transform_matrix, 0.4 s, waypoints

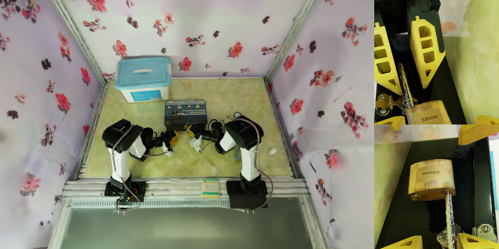R 313 -17 53, 40 89 -22, 16 17 97, 18. L 271 50 45, 35 -90 -25, -21 18 -96, 40. Camera -165 -3 950, 50 -1 -87, -1 -100 0
right matrix: -0.902 0.158 0.402 0.313 0.426 0.166 0.890 -0.017 0.074 0.973 -0.217 0.053; gripper: 0.018
left matrix: -0.911 -0.213 0.354 0.271 -0.392 0.180 -0.902 0.050 0.129 -0.960 -0.247 0.045; gripper: 0.040

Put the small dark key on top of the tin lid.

right matrix: -0.902 0.159 0.402 0.313 0.426 0.164 0.890 -0.017 0.075 0.974 -0.216 0.053
left matrix: -0.909 -0.160 0.384 0.277 -0.408 0.165 -0.898 0.050 0.081 -0.973 -0.215 0.055; gripper: 0.041
